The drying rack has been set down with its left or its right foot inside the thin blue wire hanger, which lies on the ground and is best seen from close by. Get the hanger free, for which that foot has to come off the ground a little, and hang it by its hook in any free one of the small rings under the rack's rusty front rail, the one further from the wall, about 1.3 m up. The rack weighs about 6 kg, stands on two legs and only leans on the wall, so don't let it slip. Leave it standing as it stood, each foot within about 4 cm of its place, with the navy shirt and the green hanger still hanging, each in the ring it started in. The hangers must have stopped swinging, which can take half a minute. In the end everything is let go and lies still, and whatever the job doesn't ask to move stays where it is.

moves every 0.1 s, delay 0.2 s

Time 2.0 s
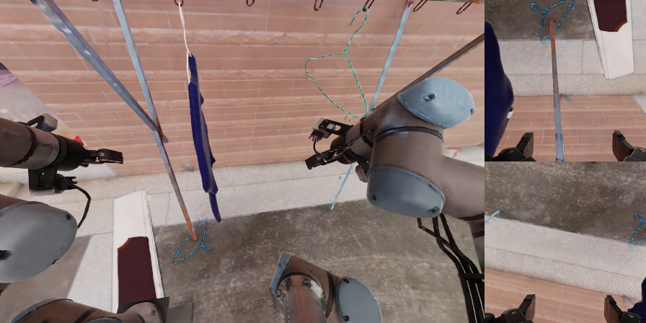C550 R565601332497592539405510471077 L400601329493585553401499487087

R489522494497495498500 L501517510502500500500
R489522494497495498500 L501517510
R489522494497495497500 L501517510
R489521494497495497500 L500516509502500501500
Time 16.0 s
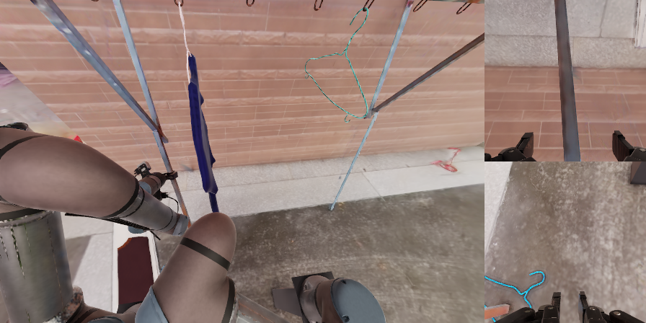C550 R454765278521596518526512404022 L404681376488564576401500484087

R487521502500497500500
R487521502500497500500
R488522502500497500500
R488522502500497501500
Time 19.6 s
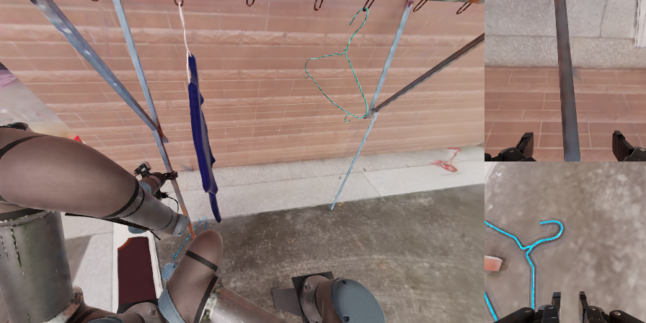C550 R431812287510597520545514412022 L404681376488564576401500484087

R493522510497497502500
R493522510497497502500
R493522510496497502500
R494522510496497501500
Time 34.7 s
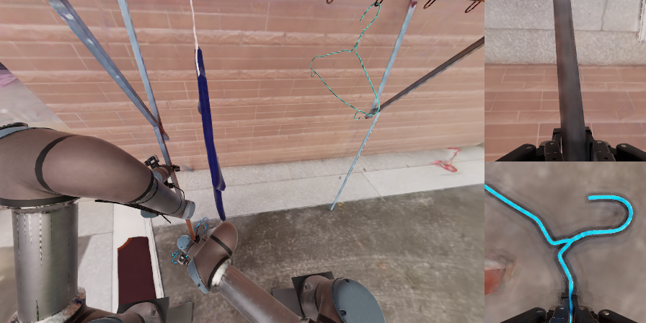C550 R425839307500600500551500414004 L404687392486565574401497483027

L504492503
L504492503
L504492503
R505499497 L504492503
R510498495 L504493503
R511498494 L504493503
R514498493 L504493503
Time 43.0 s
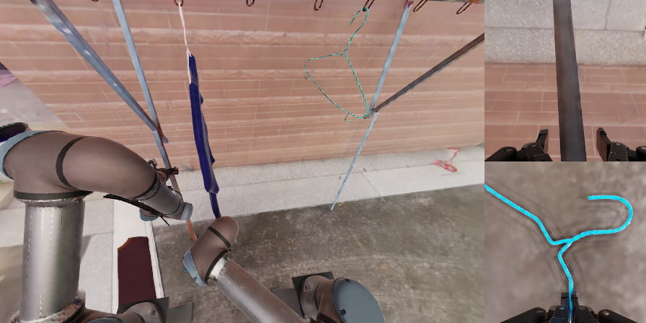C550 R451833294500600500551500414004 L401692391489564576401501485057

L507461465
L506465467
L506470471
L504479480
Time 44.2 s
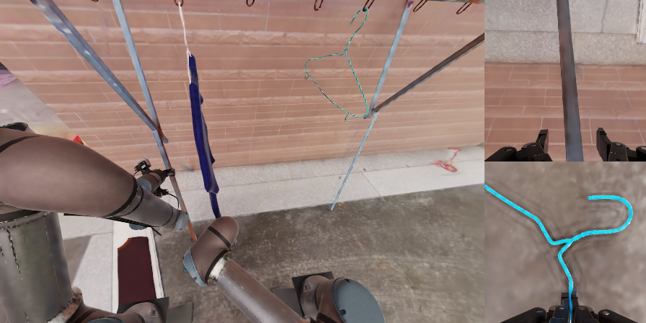C550 R451833294500600500551500414004 L404679379489564576401501485057

hold
R503497496503499499496
R507494492505498498496
R508492490506497498496
R515482485510494497496
R522472479514490495496
R530457472518486493496
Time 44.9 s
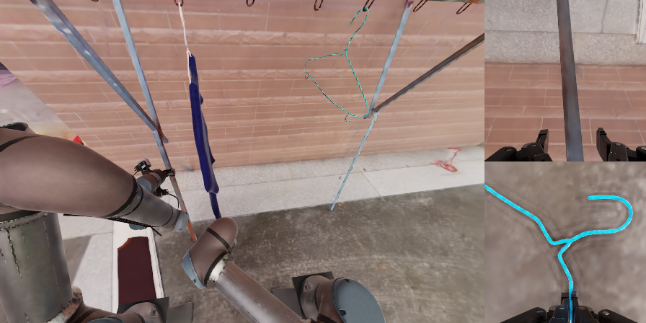C550 R453831292502600505553503415004 L404678379489564576401501485057

R536444467520483491496
R539433465519481489496
R541425465518481487496
R532441474513485490496
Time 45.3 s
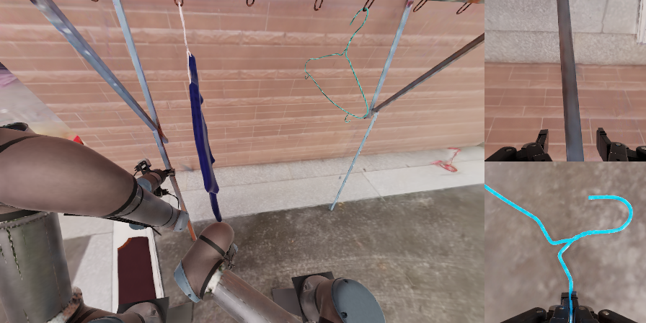C550 R460821285507598519562511423004 L404679379489564576401501485057

R533438476510486489496
R534435477509486488496
R538428478508485486496
R542421479507484485496
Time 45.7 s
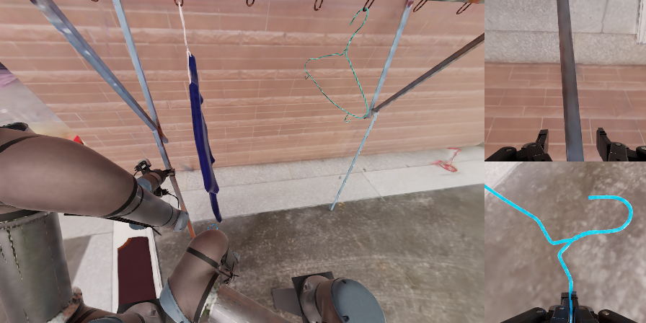C550 R468806279513594531573512433004 L404679379489564576401501485057

R534438485505488488496
R537437489504488487496
R540435492503489487496
R545429497502489485496
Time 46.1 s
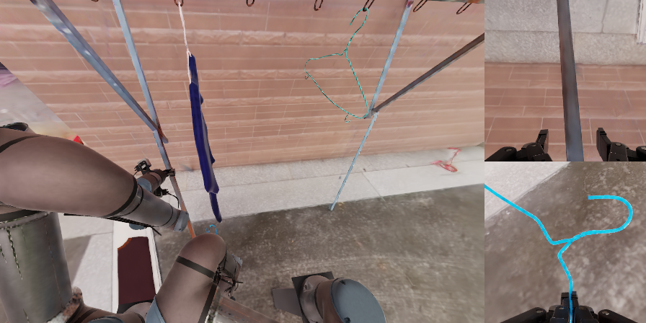C550 R477789274519591538581507442004 L404679379489564576401501485057

R550424501501489484496
R540440502500492488496
R542440508500493488496
R545440514499494489496
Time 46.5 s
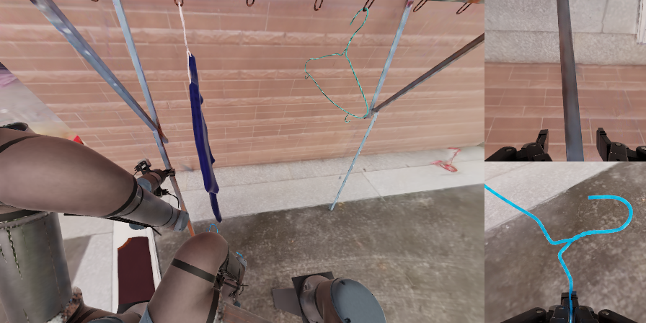C550 R487772273526587541587498450004 L404679379489564576401501485057

R550436522498496489496
R555433529497497489496
R544448524498498491496
R545449528497499492496
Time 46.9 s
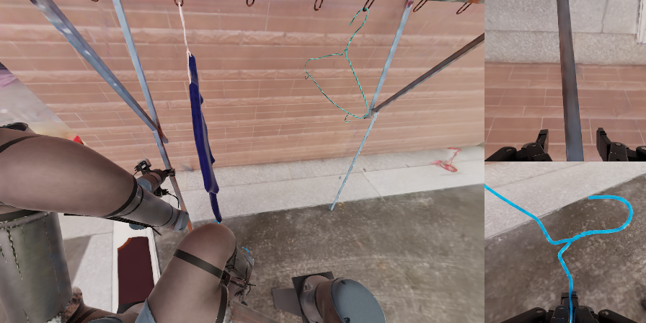C550 R498758277532585542588489454004 L404679379489564576401501485057

R547449532497501493496
R552446538497502494496
R556443544496503494496
R544456535497503496496
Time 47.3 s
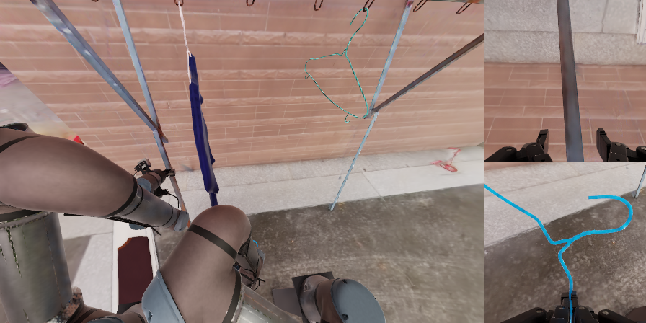C550 R509745285538584540587482455004 L404679379489564576401501485057

R546457537498504497496
R548456539498504497496
R553453544499505498496
R558450548499506498496
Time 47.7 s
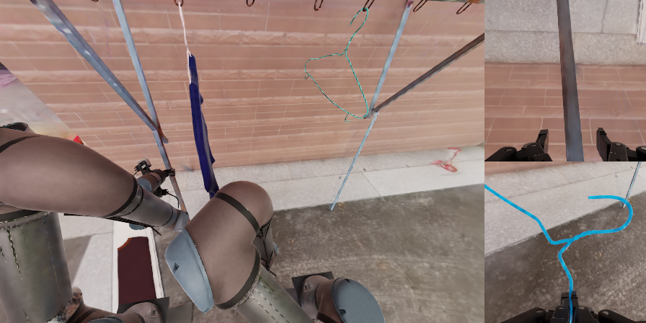C550 R522732296542583536585478452004 L404679379489564576401501485057

R546461538499505498496
R548460539500505498496
R550459540501505498496
R555454545502505498496
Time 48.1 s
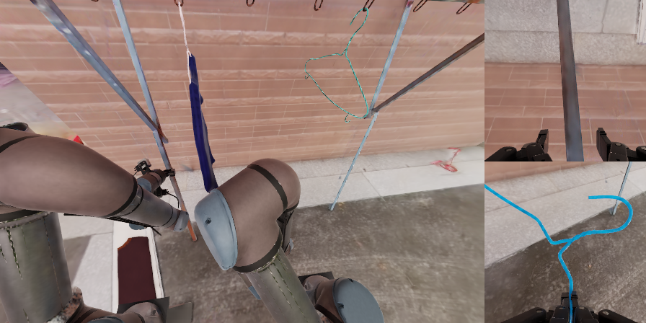C550 R533723305544583534583476449004 L404679379489564576401501485057

R560450548503505497496
R547461537503504498496
R549459537504504497496
R550457538504504497496
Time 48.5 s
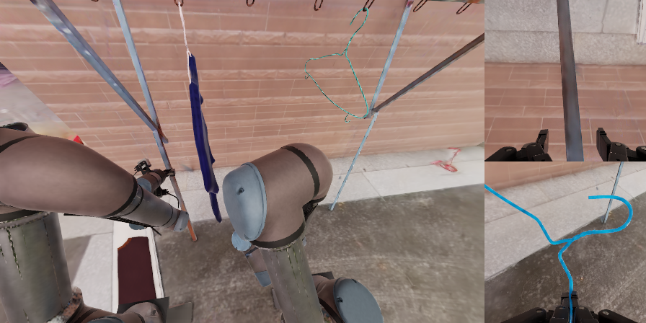C550 R545712316547582534580476446004 L404679379489564576401501485057

R556452542505504496496
R561448544506505495496
R548459534505504496496
R550457534505504495496
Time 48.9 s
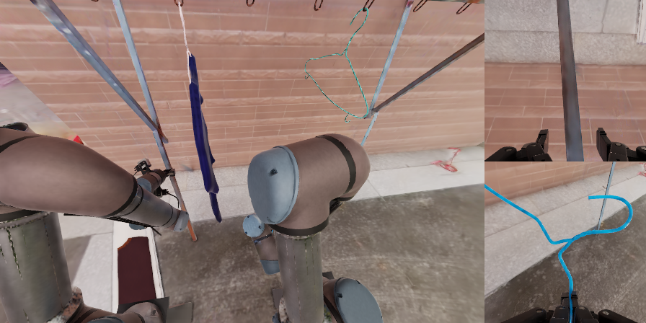C550 R557702325550579535578476442004 L404679379489564576401501485057

R552455534506504495496
R558450537506504494496
R564446539507504493496
R550457530506503495496
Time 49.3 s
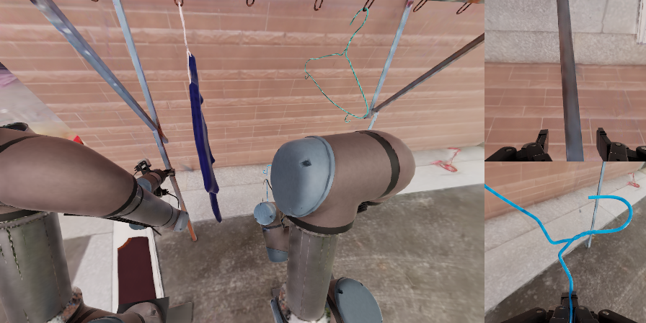C550 R570692334555575537575476438004 L404679379489564576401501485057

R552456530506503495496
R554454530506503495496
R560450533507503494496
R566446535508503494496
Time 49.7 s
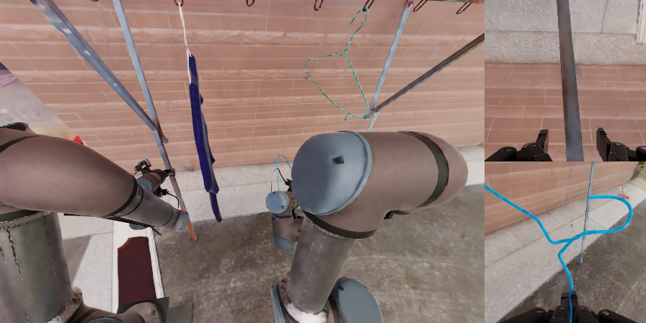C550 R583680342559571539572475435004 L404679379489564576401501485057

R552457527506502495496
R554456527507502495496
R556454528507502495496
R562450531508502494496
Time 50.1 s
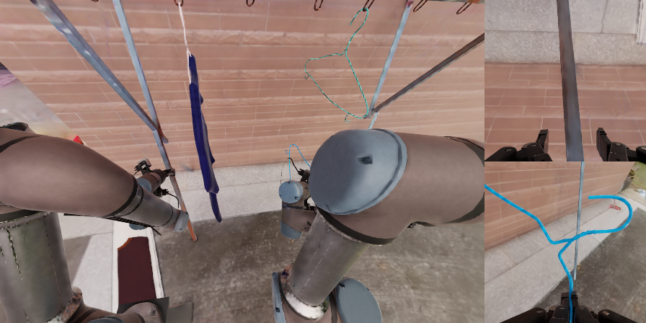C550 R597669350563566541569476432004 L404679379489564576401501485057

R567446533508502494496
R553458525507501495496
R555456525507500495496
R557454526507500495496
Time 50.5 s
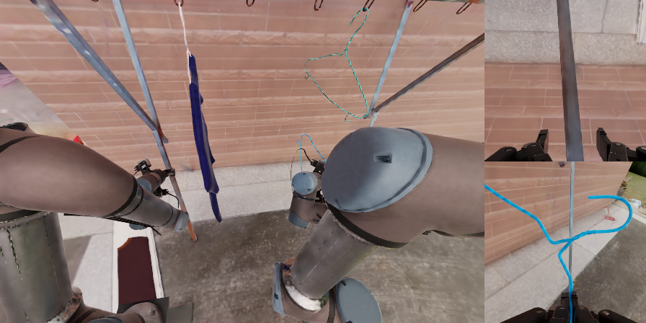C550 R611657357566560544567477430004 L404679379489564576401501485057

R563449528508499494496
R568445530509499493496
R553456523507499494496
R555454523507499494496
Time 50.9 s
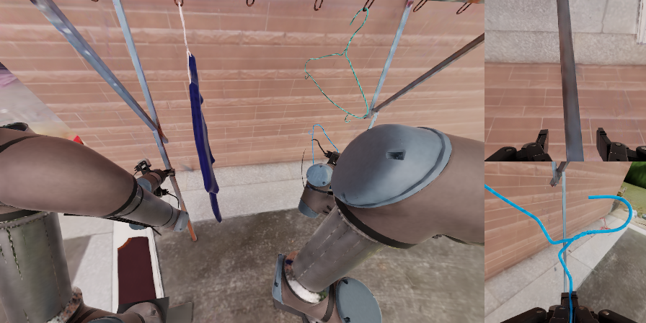C550 R625647364569555548567479429004 L404679379489564576401501485057

R556452523507499493496
R561446525507499492496
R566441527507498491496
R552453520506498493496
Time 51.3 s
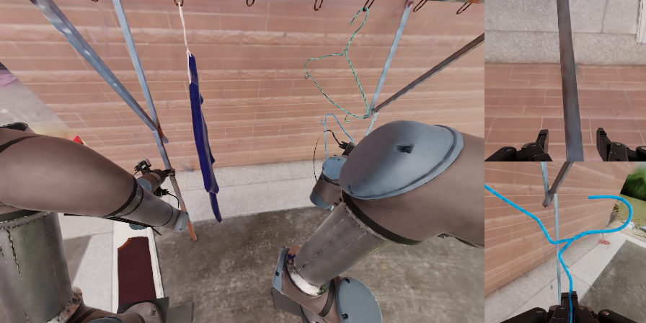C550 R638636370571548552566480428004 L404679379489564576401501485057

R553451520506498492496
R554449520505498492496
R558442523506499491496
R563437525506499490496
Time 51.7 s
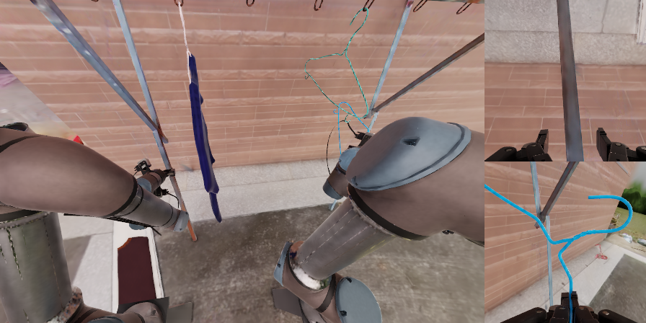C550 R653622376573540556566479428004 L404679379489564576401501485057

R549451519504499492496
R549449520504500492496
R550447521504500491496
R553440524504500491496
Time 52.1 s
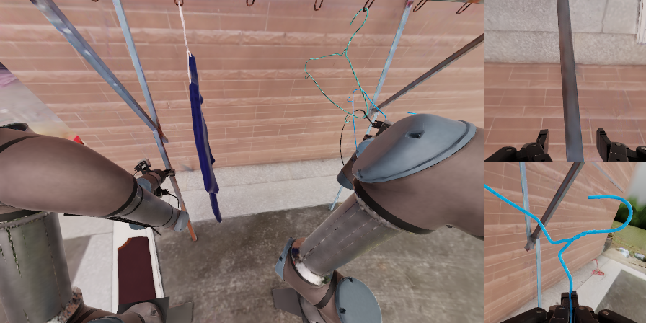C550 R665610381575533557565478427004 L404679379489564576401501485057

R557434526504500490496
R544448520503500492496
R544446521503500492496
R545443523504501492496
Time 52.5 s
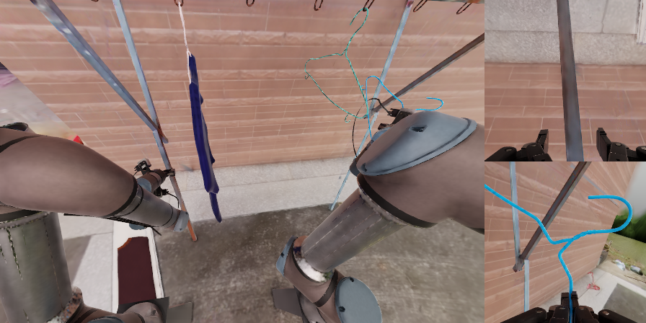C550 R679594387578524558563475427004 L404679379489564576401501485057

R548436526504501492496
R551430529504501491496
R540445523503501493496
R540443524503501493496
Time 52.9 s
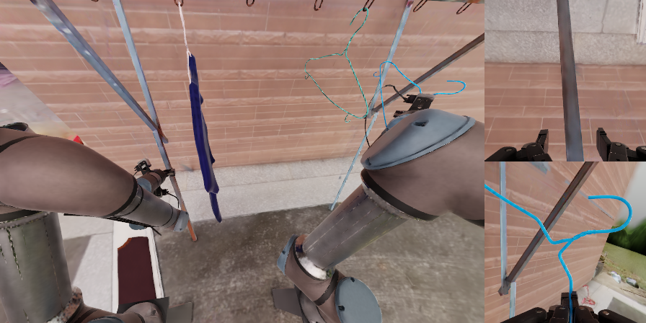C550 R688581392579518559561474425004 L404679379489564576401501485057

R540441525503501493496
R543434527503501492496
R546428529504502491496
R547427529503502490496
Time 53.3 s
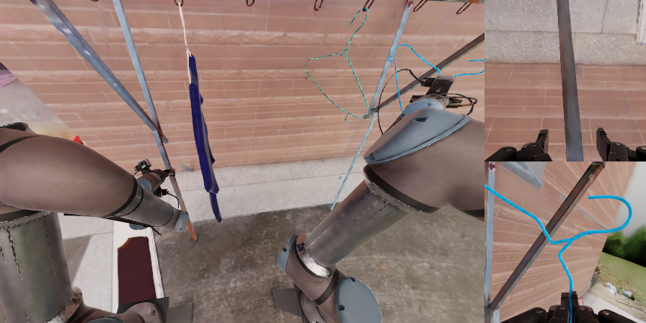C550 R698567399580511558559472424004 L404679379489564576401501485057

R546427528503502490496
R540437523503502491496
R534447519502501493496
R524464512502501495496
